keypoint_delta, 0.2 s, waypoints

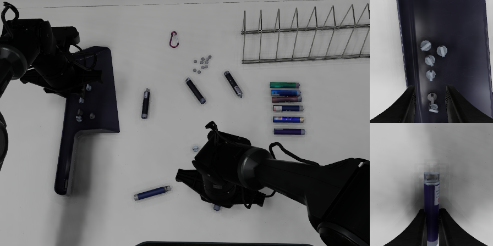R 4 851 225, 0 100 0, 95 0 -32, 12. L -299 805 450, 1 100 8, 100 -1 -5, 29. Camera 863, -7 91 41, 100 8 0

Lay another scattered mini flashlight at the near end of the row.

R502498501515500493493499501 L500500500505500500496500500
